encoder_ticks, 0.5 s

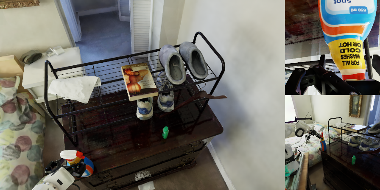R joints -20 -76 109 -153 97 160 5, 330 340 182, 74 8 -67, -10 99 0, 82. Camera 145 3 997, 58 10 -81, 19 -98 1
1815,1181,3288,308,3148,3864,2101,82

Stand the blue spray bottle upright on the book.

1822,1184,3289,305,3152,3871,2096,82
